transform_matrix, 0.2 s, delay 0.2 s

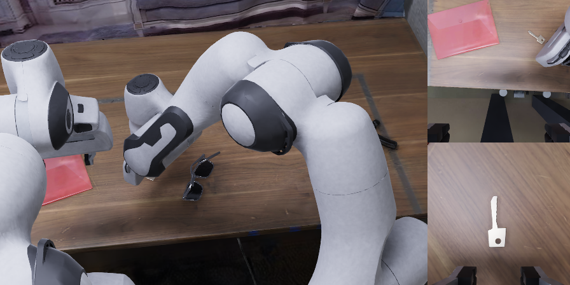R 475 93 65, 2 -1 -100, 81 -59 2, 35. L 323 259 297, -2 -1 -100, 4 -100 1, 78. Camera -350 52 1148, 63 -8 -78, -13 -99 0
right matrix: 0.588 0.809 0.021 0.475 0.809 -0.588 -0.011 0.093 0.003 0.024 -1.000 0.065; gripper: 0.035
left matrix: 0.999 0.036 -0.022 0.323 0.035 -0.999 -0.009 0.259 -0.022 0.008 -1.000 0.297; gripper: 0.078

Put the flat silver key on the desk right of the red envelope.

right matrix: 0.586 0.810 -0.003 0.464 0.810 -0.586 -0.003 0.086 -0.004 -0.001 -1.000 0.072; gripper: 0.036
